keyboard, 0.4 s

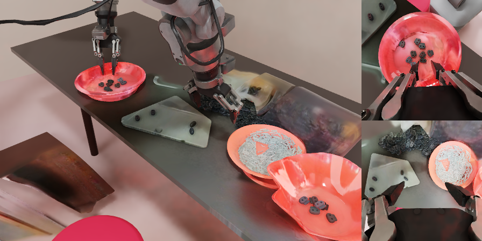R 82 463 631, 21 94 26, 77 1 -64, 100. L -238 529 959, -3 94 -34, -100 0 8, 29. Camera 573, 0 61 80, 100 0 0

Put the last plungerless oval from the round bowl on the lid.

L> d4 f7 s3 e12
